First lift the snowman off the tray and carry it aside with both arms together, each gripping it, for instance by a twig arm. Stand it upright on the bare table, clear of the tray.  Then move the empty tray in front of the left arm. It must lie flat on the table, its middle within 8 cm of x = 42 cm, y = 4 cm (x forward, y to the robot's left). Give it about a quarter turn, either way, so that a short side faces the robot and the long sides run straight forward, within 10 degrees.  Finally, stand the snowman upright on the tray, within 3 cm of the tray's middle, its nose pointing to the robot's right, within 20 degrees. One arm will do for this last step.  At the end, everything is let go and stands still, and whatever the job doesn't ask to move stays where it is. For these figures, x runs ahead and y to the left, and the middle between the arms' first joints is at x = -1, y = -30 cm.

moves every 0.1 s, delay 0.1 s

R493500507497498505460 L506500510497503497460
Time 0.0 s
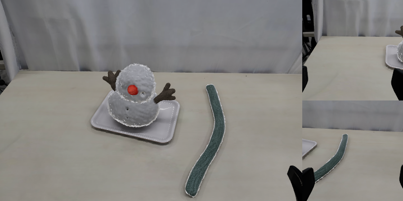C541 R575577295501525597600492501100 L421575298496521598600504503100

R487500515494496510460 L512500521493506495460
R481499521492495514460 L520499531492508493460
R478495525493495515468 L525496536493509492468
R478494525494496515480 L526494536495509491480
R477496527494497515493 L526495537495509492493
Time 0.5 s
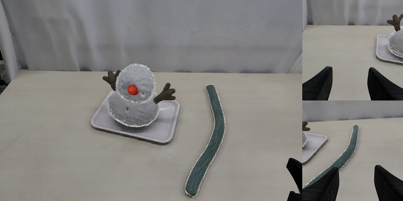C541 R568580301490537592599508507034 L428579308508535593600499492035

R475498528494497515500 L527497537495508492500
R474498529494498515500 L527499538496509492500
R472499531494498515500 L528501539496510493500
R471500532493499515500 L529502539497511492500
R469501533493499516500 L529502539497512492500
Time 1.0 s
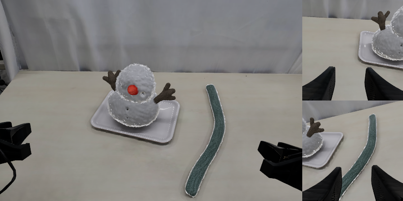C541 R559582311480545587596526508034 L437581320520542588598490483035

R468502534494499516500 L527502539497511492500
R466503534495498515500 L525503538497510492500
R464503534495498515500 L524503538496510492500
R473500525497498511500 L517501529498507493500
R473500525497499511500 L516501529498507493500
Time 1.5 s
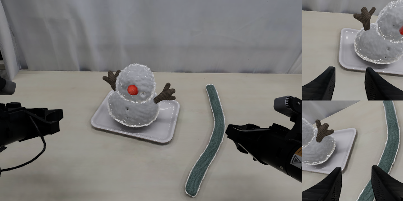C541 R548586323471550582589546503034 L448585334537547580593479470035

R470502528497499512500 L516503531497508493500
R465504532496499513500 L518504537496509491500
R472501526497499511500 L515502529497507493500
R472501525498499511500 L515502529498507493500
R470503527497499512500 L516503531498508493500
